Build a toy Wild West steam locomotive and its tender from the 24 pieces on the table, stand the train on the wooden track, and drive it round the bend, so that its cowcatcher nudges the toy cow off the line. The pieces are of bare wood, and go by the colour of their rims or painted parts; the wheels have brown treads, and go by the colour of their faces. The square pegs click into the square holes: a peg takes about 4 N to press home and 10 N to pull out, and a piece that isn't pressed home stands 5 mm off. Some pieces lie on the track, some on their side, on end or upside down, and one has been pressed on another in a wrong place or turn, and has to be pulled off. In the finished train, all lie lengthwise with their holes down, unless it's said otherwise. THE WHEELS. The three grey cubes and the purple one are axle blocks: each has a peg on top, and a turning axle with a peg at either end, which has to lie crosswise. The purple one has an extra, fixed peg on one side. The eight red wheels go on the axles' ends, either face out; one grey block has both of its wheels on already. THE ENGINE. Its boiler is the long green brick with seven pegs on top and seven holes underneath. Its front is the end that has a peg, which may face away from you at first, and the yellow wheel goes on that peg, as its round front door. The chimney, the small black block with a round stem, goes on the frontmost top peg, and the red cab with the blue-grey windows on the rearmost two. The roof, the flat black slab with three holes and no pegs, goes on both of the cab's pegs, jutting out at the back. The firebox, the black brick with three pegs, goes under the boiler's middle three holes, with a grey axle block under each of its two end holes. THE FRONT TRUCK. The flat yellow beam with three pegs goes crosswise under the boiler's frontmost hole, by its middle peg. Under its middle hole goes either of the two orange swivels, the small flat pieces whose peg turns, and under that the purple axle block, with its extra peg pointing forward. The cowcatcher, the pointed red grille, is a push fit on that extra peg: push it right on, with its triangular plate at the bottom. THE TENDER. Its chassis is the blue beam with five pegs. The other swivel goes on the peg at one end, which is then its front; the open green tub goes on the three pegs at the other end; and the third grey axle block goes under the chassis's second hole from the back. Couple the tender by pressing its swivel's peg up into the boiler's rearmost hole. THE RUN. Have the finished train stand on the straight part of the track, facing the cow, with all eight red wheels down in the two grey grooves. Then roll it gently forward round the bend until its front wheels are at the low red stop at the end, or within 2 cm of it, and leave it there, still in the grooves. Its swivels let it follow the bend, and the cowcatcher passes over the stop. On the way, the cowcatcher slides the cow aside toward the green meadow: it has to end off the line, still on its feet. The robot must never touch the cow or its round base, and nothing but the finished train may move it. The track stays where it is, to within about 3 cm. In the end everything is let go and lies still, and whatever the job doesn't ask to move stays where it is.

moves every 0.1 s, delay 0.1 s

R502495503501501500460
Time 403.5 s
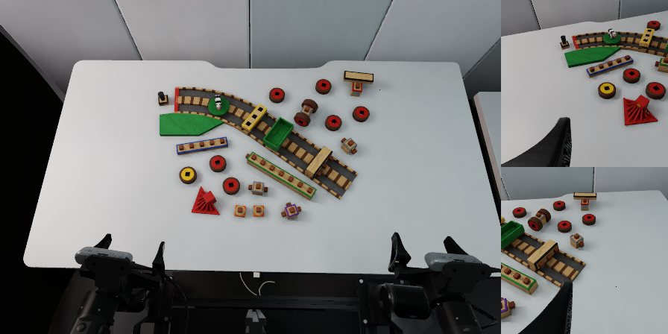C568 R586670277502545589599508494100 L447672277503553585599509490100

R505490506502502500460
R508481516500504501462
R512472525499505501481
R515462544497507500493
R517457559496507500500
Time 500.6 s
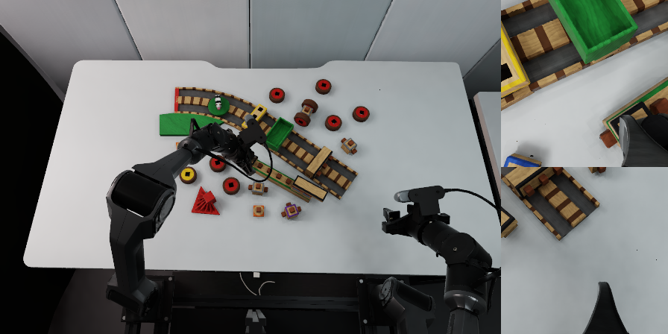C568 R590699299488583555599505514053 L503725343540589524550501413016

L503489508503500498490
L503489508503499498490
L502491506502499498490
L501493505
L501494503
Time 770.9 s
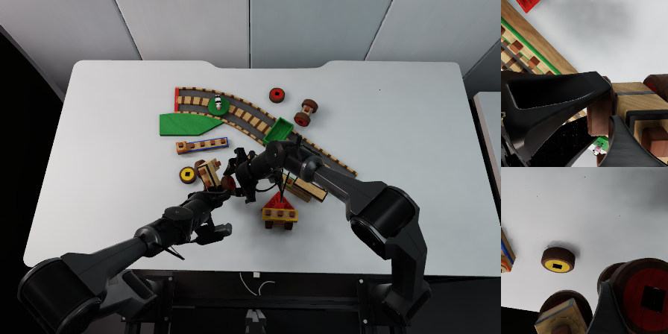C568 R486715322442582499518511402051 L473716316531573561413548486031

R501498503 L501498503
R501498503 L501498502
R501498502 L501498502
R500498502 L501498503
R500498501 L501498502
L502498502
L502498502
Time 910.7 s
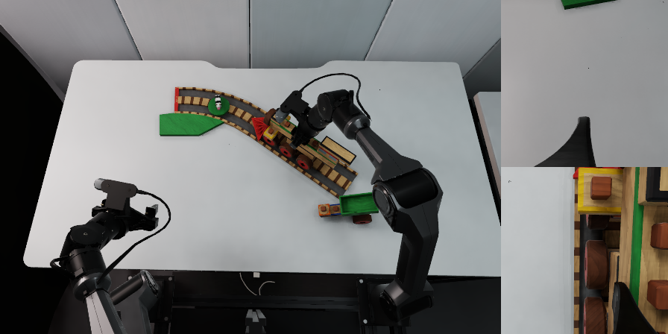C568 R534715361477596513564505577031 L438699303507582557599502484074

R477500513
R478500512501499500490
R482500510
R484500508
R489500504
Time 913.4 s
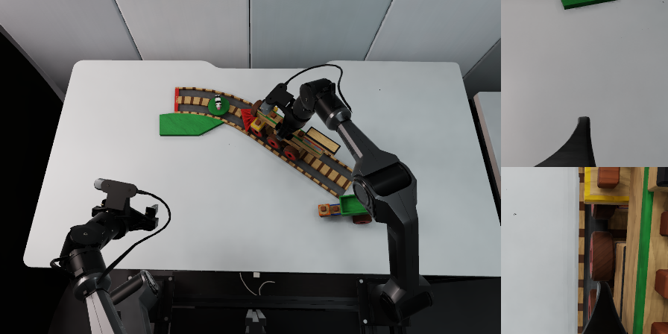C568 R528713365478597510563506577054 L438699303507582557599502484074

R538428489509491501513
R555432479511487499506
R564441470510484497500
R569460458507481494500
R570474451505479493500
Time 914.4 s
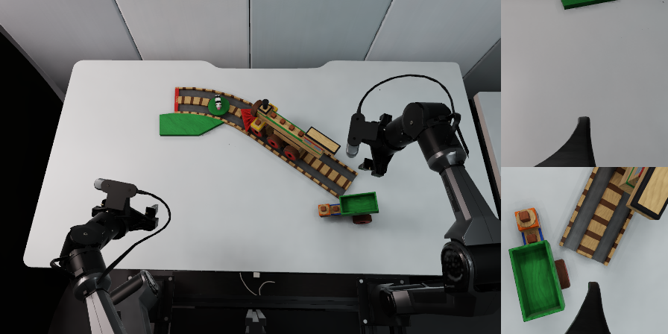C568 R576690327486599508519495598066 L438699303507582557599502484074

R534540439492478499500
R517540462494486500500
R504537482498492501500
R498524496
R497515500501499501500
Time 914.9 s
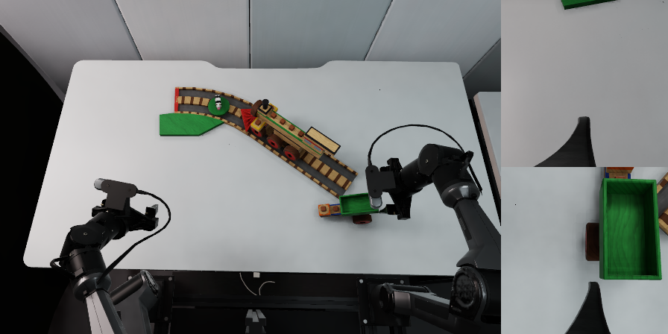C568 R583705311487599496500504600066 L438699303507582557599502484074

R498507501
R498503501
R498502501
R498502501
R498501501
hold
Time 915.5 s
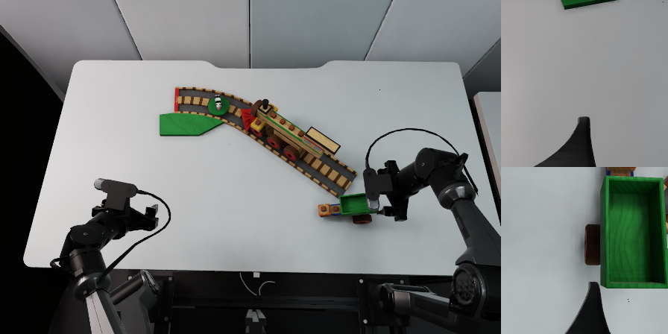C568 R583707311486599496500504600066 L438699303507582557599502484074

hold
hold
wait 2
R499505502501500499500
R499509504502501499500
R498515503
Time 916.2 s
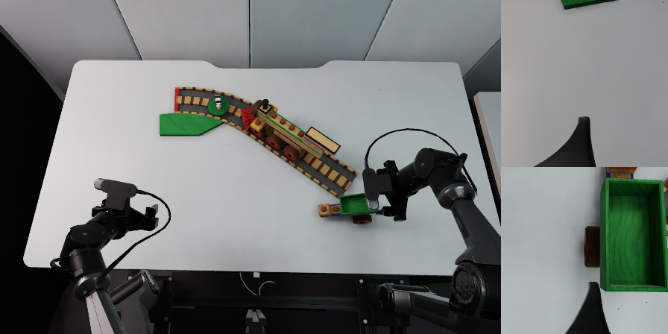C568 R582708311486599497500503600066 L438699303507582557599502484074

R497518502
R497518500500500500500
R497517499
R497513499499500500500
R498509498
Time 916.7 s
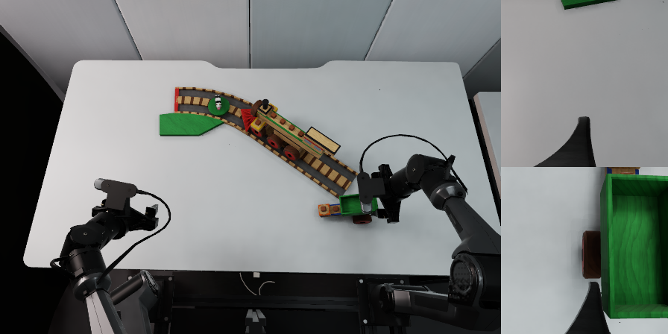C568 R582715311486599497500503600066 L438699303507582557599502484074

R498505499
R499503499
R499502499500500500470
R499501500500500500470
R499501500500500500483
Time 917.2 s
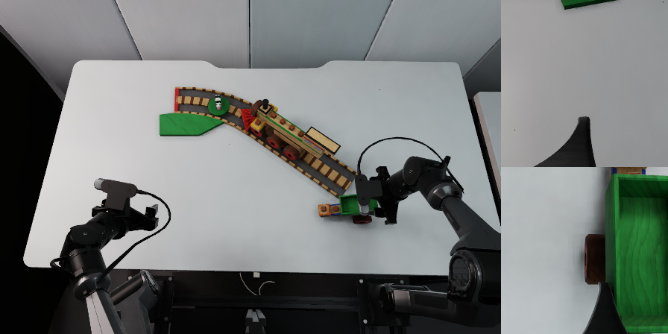C568 R581717311486599497500503600052 L438699303507582557599502484074

R500500500500500500486
R500500500499500500486
R499500499499500500486
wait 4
R500499499 L501497503500501499460
R500497497 L502494505500502499460
R500494497498500500490 L505485517500507499460
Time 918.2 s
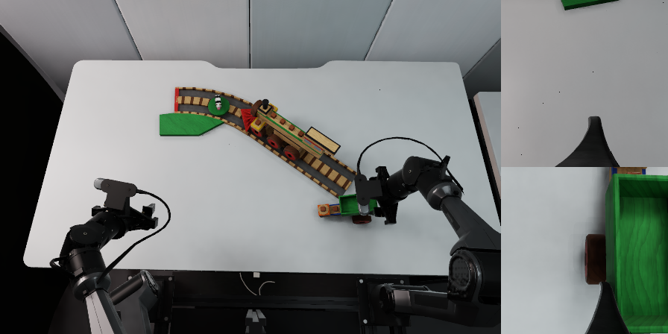C568 R581717311486599497500503600052 L437698304508581558599502484050

R500491496 L508478527501511499460
R500485498499501500490 L517469545502518499474
R500481502 L524464558502523499492
R500478507503506501490 L535465566502525498500
R500477511505509501490 L543469567502526498500
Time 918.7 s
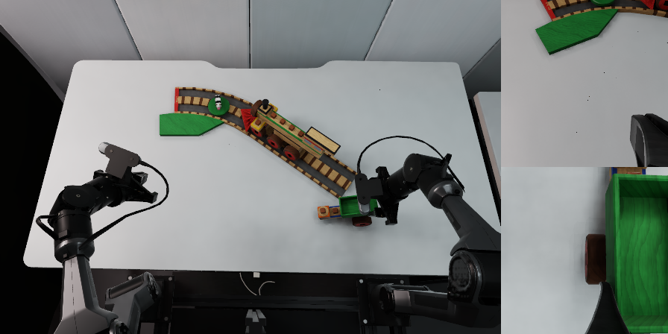C568 R580714310486599493501507600052 L444685323523580556591502459000

R500482513505514502490 L554477563502526498500
R500486515505517503490 L561481560502525498500
R500488516505519504490 L569488553502524497500
R501489517505520504490 L574492548502523497500
R501489519506520504490 L580497539502523497500
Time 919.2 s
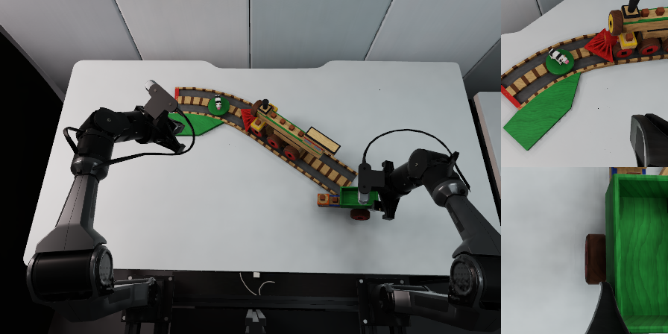C568 R580711313482598498521506598052 L468678347544577546570503429000

R501490519506520504490 L584500532501522497500
R502490520505520504490 L586505522501522497500
R502491520505520504490 L588508516501521497500
R502491520505520504490 L589512507501521497500
R503492520505521504490 L589513500501520497500
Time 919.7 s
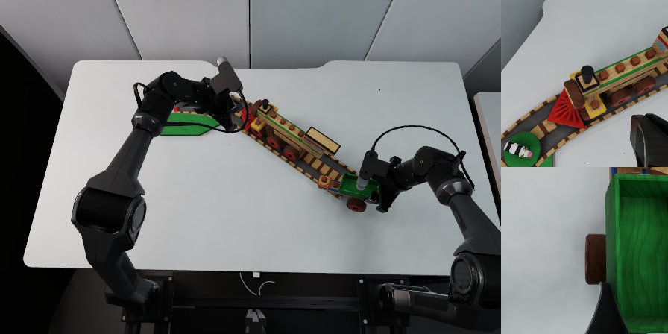C568 R580709317478597505543505590052 L499681356558575533546503412000

R503493520505520504490 L588516491501519497500
R504493521505519504490 L587517485500519497500
R502497518504514503490 L583518479501518496500
R499500515504509502490 L579518475501517496500
R498502511504505501490 L558518479501512497500
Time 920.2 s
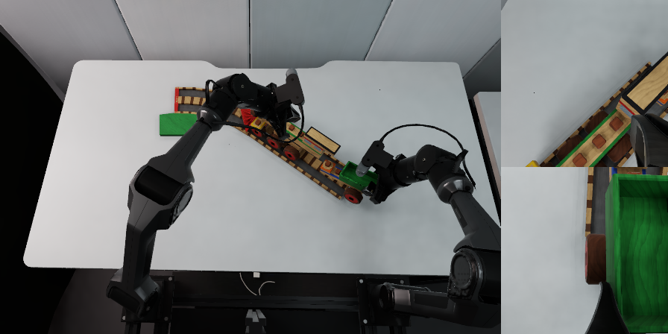C568 R581710322476596511562506578052 L534689352568572516520503402000

R498502509503503501490 L538518485502508498500
R498501506503502501490 L518514491501504499500
R499500504 L507509498
R500498504 L503504500
R500497504 L502503500
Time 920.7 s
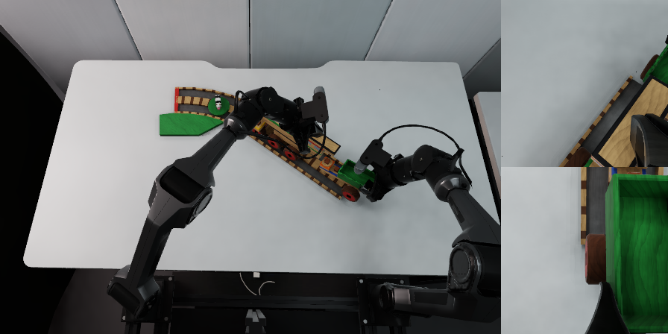C568 R580712323475596513564506576052 L546696345570571509509503401000

R500496504 L501502500
R501496504
R501496504
R500496503
R500497502
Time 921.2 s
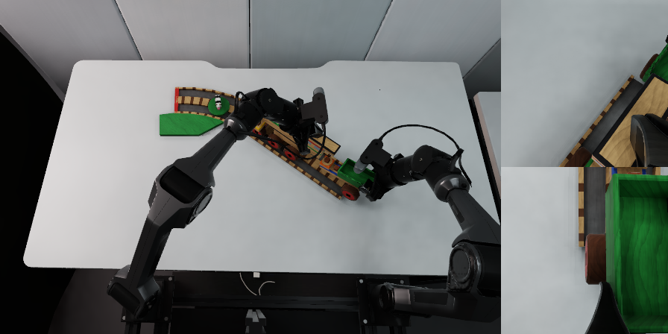C568 R580712324475596514565506576052 L546697346570571509510503401000

R501497501
R500497501 L500498500
L500497500
L500497500
L500497500
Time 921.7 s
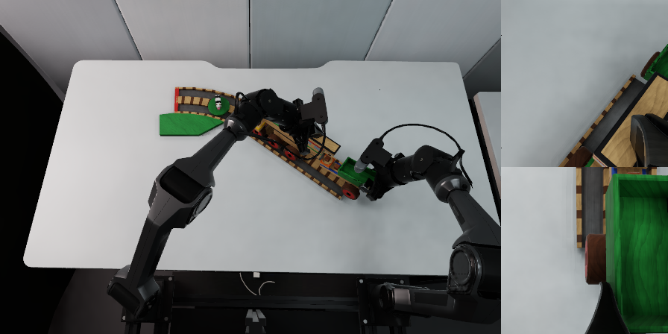C568 R580712324475596515565505576052 L546698346570571510511503401000

L500498500
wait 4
R500502501500499499490 L500501500
R500504502501498499490 L500502500
R500507502 L500503500
R500509502 L500504500
R499511500 L500504500
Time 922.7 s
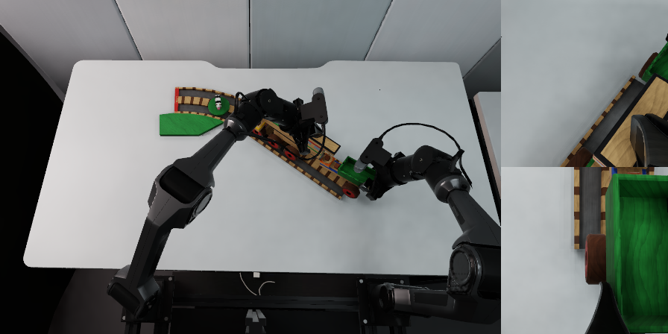C568 R580712325476596517564503577052 L546697346570570510510504401000

R498512499 L500503499
R498511499498500501490 L500503499
R497510499 L500502500
R498508499
R499507498
